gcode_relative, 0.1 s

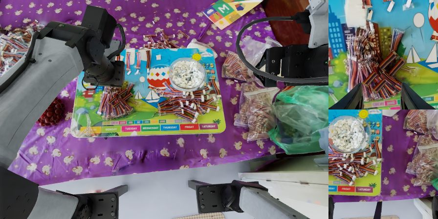R 278 -275 301, 46 2 -89, 1 -100 -1, 98. L 369 122 124, 23 -3 -97, -13 -99 0, 39. Camera 91 -6 612, 33 -5 -94, -6 -100 3

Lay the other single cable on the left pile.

M2
